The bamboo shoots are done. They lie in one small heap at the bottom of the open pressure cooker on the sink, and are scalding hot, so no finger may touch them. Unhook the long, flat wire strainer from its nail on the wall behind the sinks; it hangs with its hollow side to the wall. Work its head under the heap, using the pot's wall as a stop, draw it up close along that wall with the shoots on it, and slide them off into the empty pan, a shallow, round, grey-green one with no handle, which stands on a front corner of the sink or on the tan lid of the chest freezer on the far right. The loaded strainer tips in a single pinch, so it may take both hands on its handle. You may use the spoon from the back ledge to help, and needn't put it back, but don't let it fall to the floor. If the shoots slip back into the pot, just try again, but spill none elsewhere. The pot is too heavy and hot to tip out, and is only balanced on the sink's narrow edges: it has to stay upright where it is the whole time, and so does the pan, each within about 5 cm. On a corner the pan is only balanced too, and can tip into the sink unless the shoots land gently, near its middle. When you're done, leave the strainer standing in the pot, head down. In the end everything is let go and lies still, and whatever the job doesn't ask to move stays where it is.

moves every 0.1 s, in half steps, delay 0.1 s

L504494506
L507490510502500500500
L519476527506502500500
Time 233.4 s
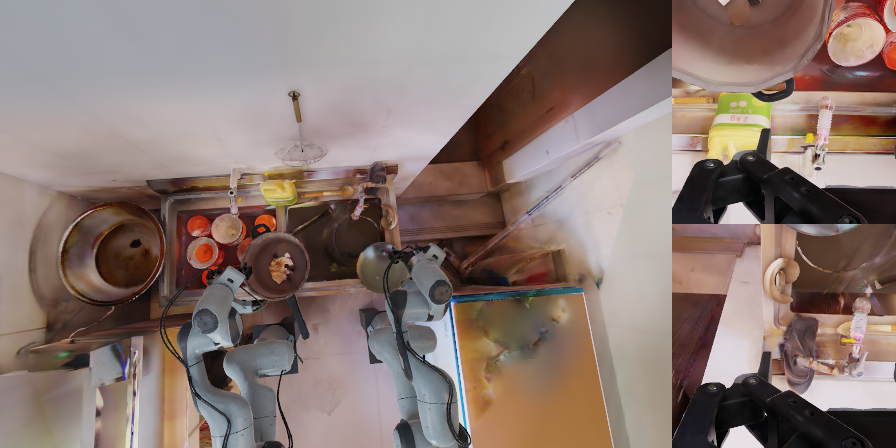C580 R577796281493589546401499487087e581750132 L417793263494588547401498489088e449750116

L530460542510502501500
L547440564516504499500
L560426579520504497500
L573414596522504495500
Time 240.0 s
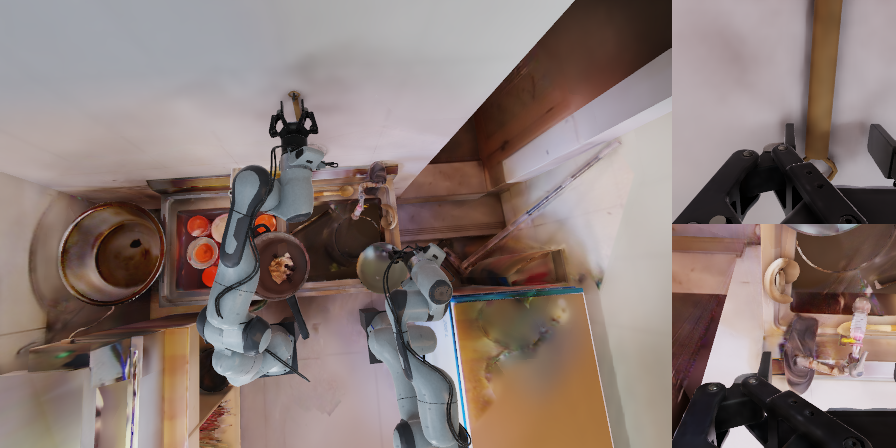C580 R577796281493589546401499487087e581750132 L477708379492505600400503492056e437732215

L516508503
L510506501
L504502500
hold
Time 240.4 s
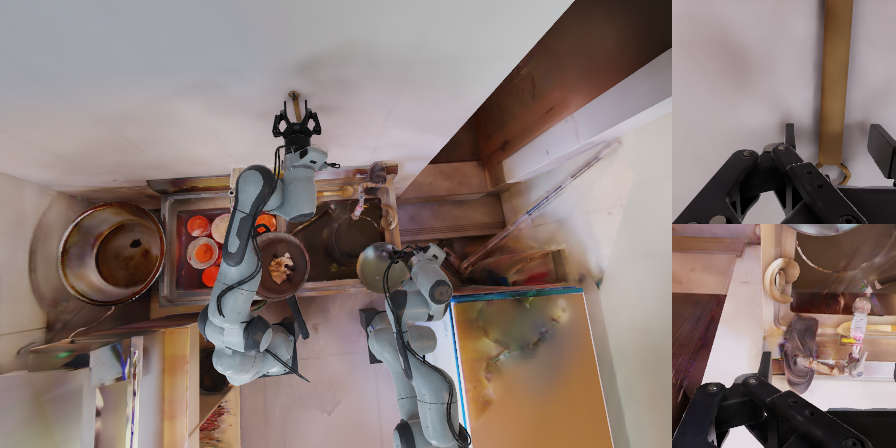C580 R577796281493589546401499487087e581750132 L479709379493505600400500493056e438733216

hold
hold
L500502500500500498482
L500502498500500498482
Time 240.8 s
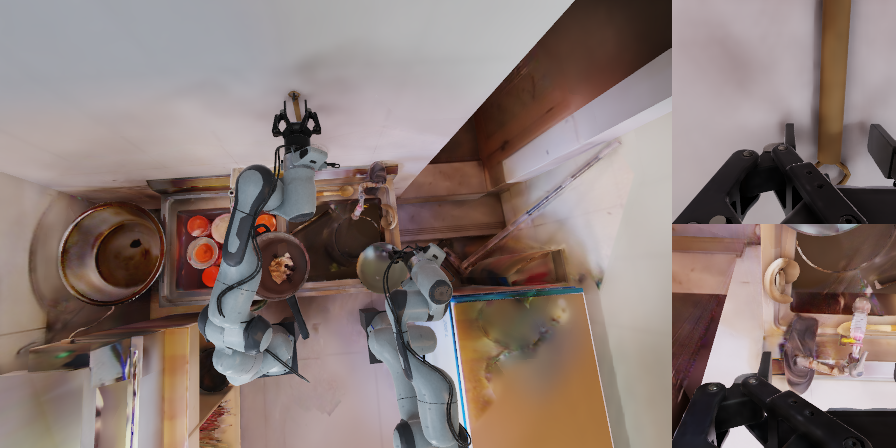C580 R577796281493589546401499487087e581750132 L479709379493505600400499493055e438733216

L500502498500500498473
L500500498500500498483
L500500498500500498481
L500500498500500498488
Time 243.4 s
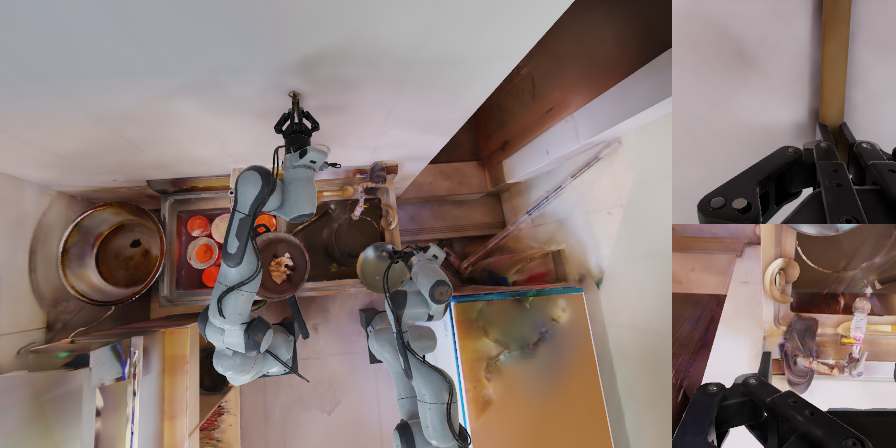C580 R577796281493589546401499487087e581750132 L479707378493505600400502493010e438732214

L502468412500500506490
L513466403502500508490
L529462395504500508490
L537468408503500510490
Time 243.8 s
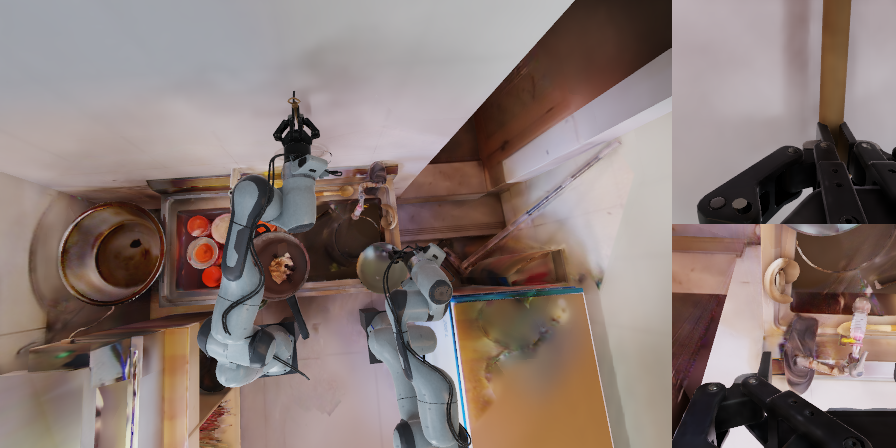C580 R577796281493589546401499487087e581750132 L481702369494505600400504494010e441728206

L550484416503500510490
L560496429503502510490
L567504437506502508490
R498494502 L577508442506504504490
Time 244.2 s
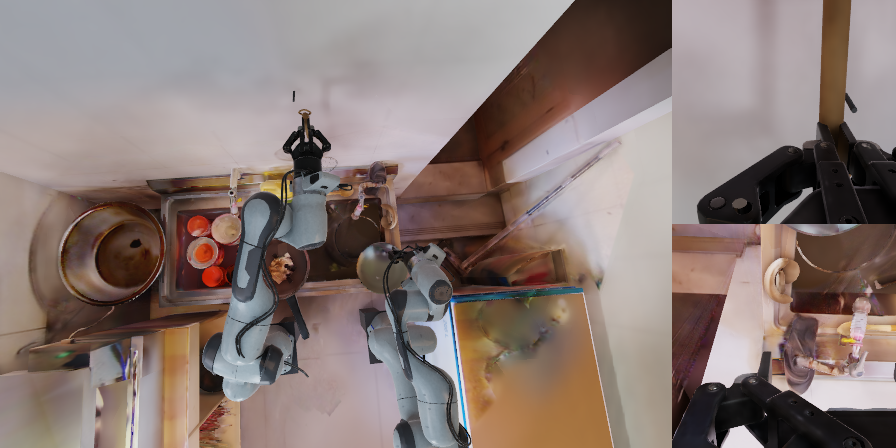C580 R577796281493589546401499487087e581750132 L489696358495502600400501495010e447725196

R498490504498502500500 L587508444508504502490
R496486504 L591506445508504504490
R496484504 L564506459506500504490
R494472510492504502500 L562504459508500504490
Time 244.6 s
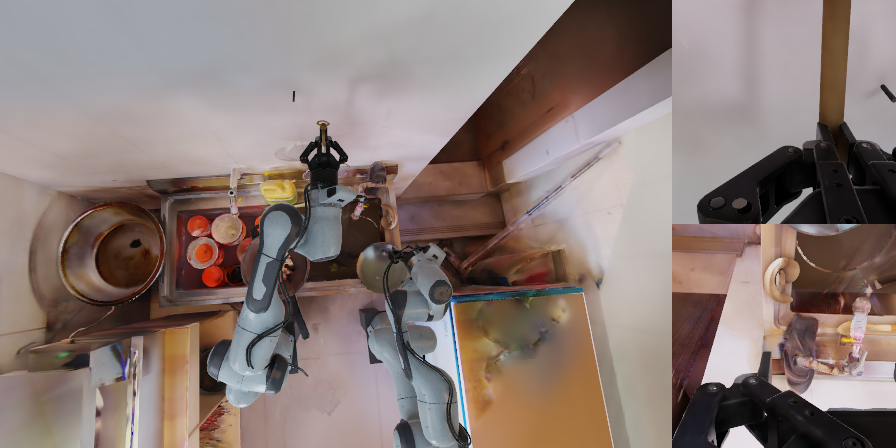C580 R577795282493588546401499487087e581749132 L503696350499500600400501499010e451724191

R491460512490504501500 L566502459508500504490
R487450515486506501500 L578502456510500504490
R487460515486504501500 L562502463508500504490
R483446521482506503500 L560504453510500504490
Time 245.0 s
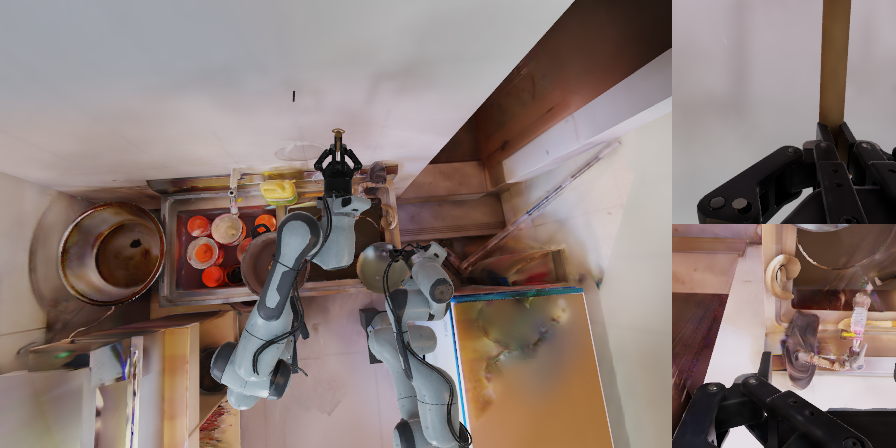C580 R577791282494589545401499488087e581748133 L512696346500497600400501500010e453724189

R479434525476508503500 L559506445510500504490
R477424527476508505500 L557508443510500504490
R474414533474510505500 L548514428512500505490
R472408537472510505500 L534518418512500507490
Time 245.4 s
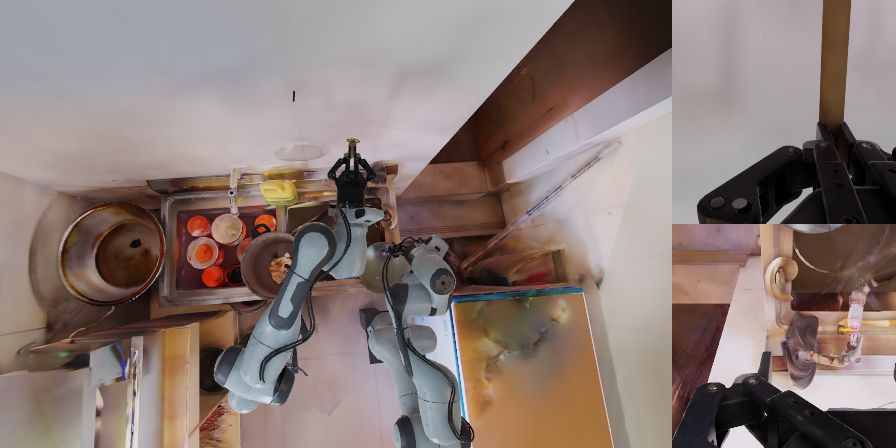C580 R575783284495592539400498491087e580742140 L521696339503494600400501503010e456724184

R472404539470510504500 L523524407514500507490
R476426535476508503500 L510520424512500507490
R476424537474508503460 L500524418512500507490
R474420535474510505460 L496530414510500506490
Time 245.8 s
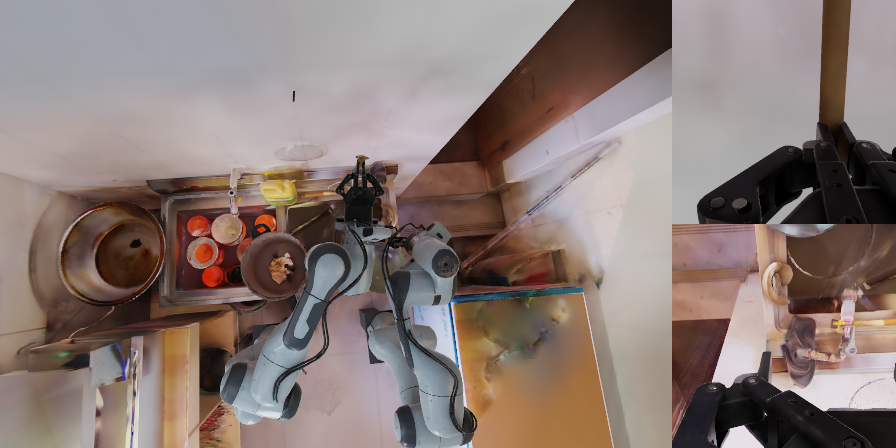C580 R572771288495595530400497496085e579734150 L526697329504490599400500504010e461725174

R472408535472510505460 L497536404510502506490
R476424531478508505463 L496532420508502506490
R476420535476508503472 L496534416510502506490
R474416535474510505482 L496538412510502506490
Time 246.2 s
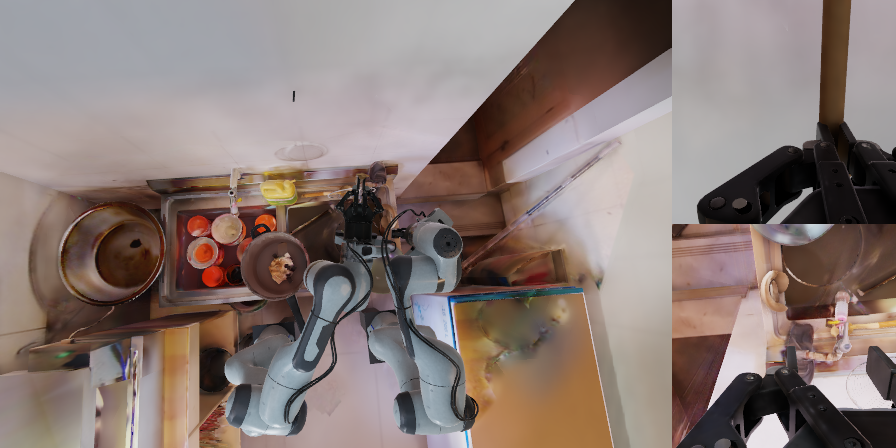C580 R570761291496598521400496500050e578729162 L526699318506486599400499506010e464728162

R472404537472512505491 L499544402510504506490
R474422537478510503500 L510540414508504506490
R468428540478508503500 L511538406510504506490
R464430536478508503500 L503540408510502506490
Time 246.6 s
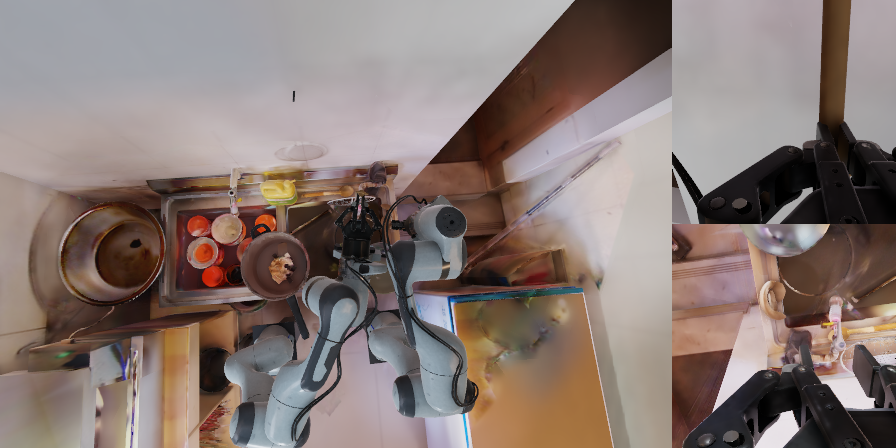C580 R568750294496599513400495504036e577725174 L526702307508482598400499508010e466731150

R460420532478510505500 L499544404510502506490
R467432526482508503500 L496540426506502506490
R455436524484508503500 L496542422506502506490
R441440521484506503500 L496544418508502506490
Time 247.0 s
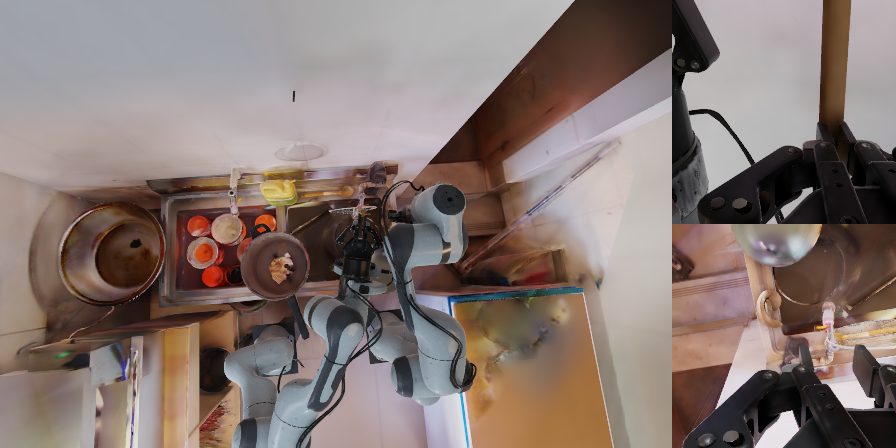C580 R563742297495600505400495508036e576723187 L527705295510478597401498510010e467737139

R435442517484506503500 L498544422508502508490
R421450514488506503500 L497540432506502508490
R411460512490506503500 L497534446506502506490
R412468508492504504500 L494530460504500506490
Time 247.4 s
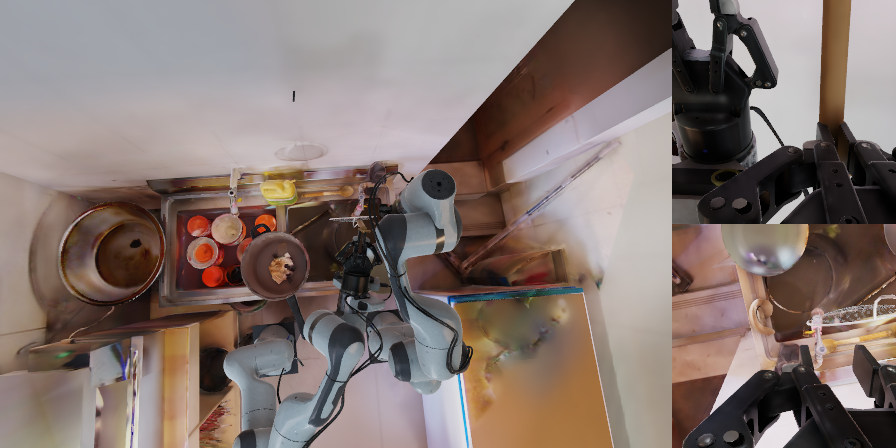C580 R555736298495600500401495510036e574723197 L528708284512476596401497512010e465742130

R408476501492504504500 L495528478502500506490
R414482498494504504500 L499526490502500508490
R422486496494504502500 L500524496500500506490
R438488497 L502522500500500508490
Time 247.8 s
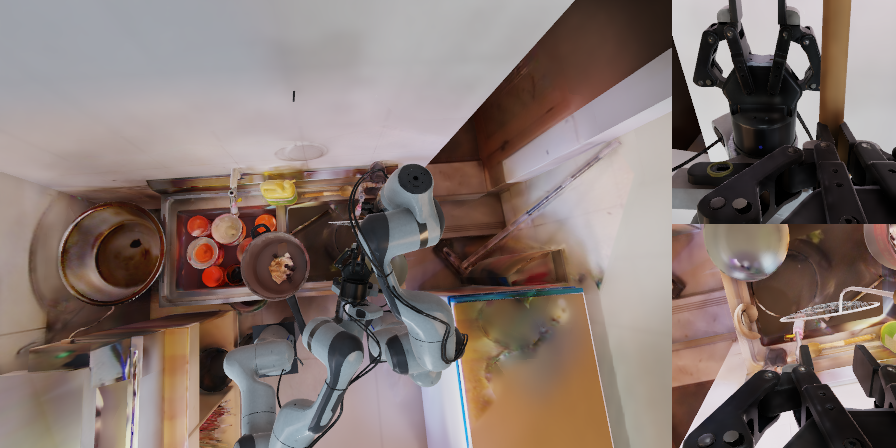C580 R542734298495600498401495511036e572723203 L527709281512474596401497512010e464744126

R448488495 L504520500500500508490
R458490498 L504520500500500508490
R464490498 L504518500500500506490
R468490498 L504512498
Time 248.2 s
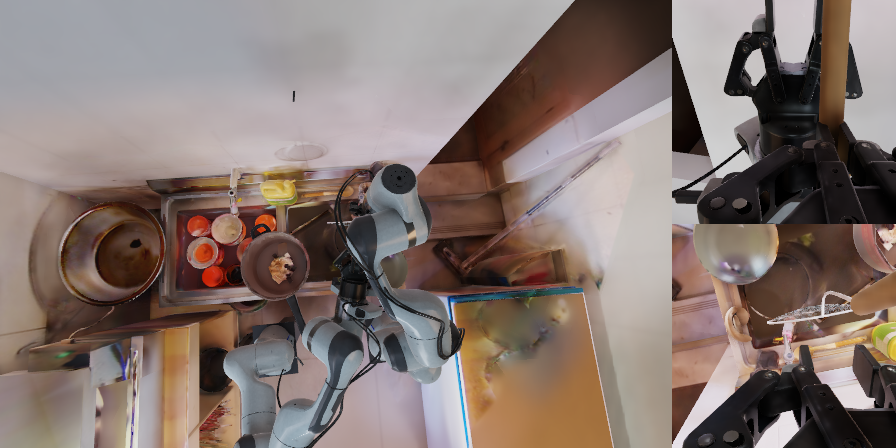C580 R534733298495600497401495511036e570724205 L526710281513475596401496512010e464744126

R472490497 L506506498
R476490497 L506502498
R478492497 L504500498
R476492497
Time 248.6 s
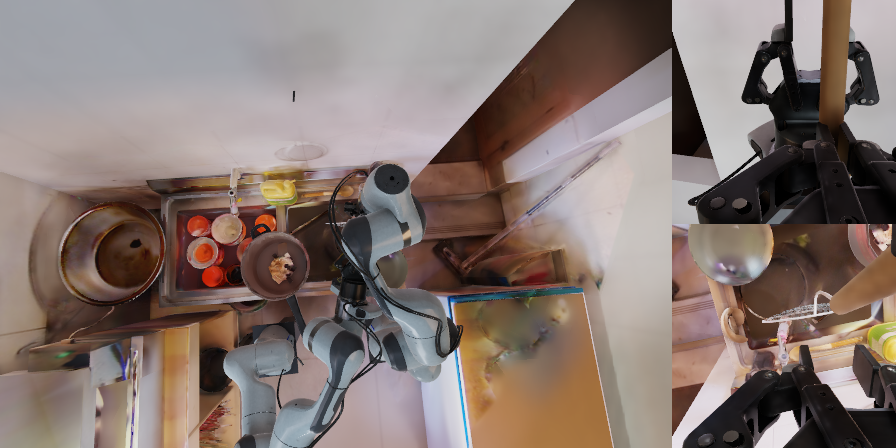C580 R531733297495600497401495511036e569724206 L527712280513475596401494512010e464745126

R476492497
R482492497 L498498504
R488492499 L498498504
R492492500 L498498504
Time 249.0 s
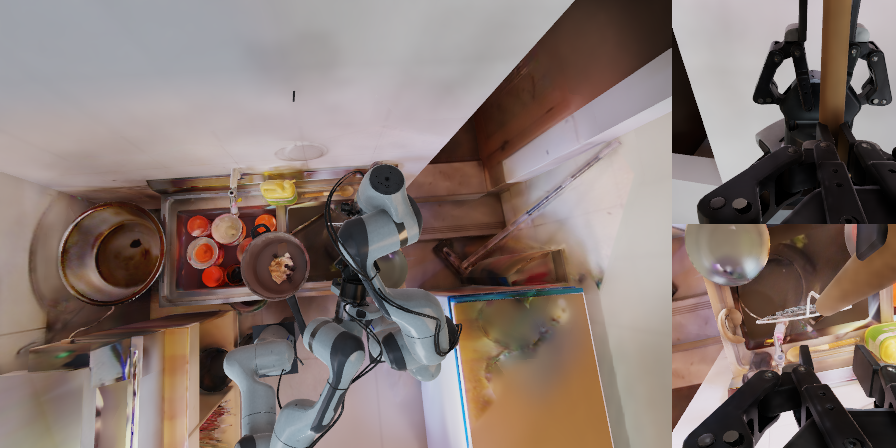C580 R529733297495600497401495511036e569724207 L527712280514475596401494512010e464745126

R494492500
R494492498
R494492500
R494494500
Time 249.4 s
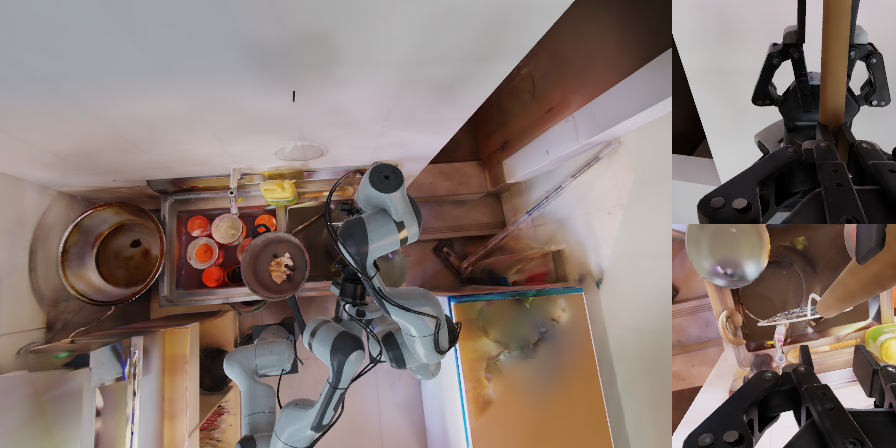C580 R528733297495600496401495512036e569725208 L527712280513475596401494512010e465745126

R494496500
hold
hold
hold
